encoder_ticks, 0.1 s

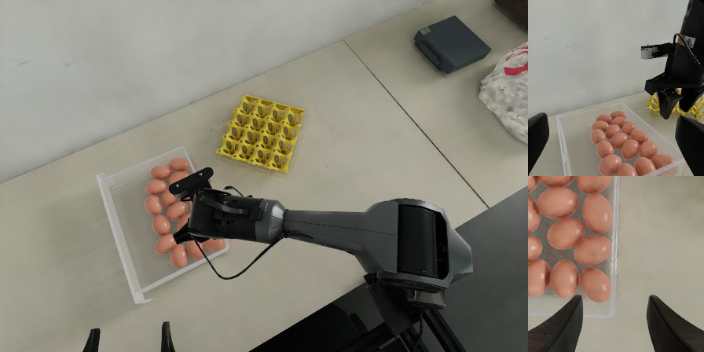R joints 52 111 -93 -11 66 54, 299 15 154, 23 3 -97, 1 -100 -3, 49. L joints 9 0 0 99 -32 -94, 167 205 247, 92 -39 -1, -39 -91 -11, 99. Camera 117 -13 755, 35 -17 -92, -46 -89 -1
2635,3316,986,1925,2795,2664,49,2154,2044,2045,3177,1680,974,99

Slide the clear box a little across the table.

2640,3347,942,1907,2814,2677,48,2154,2044,2045,3177,1680,974,99
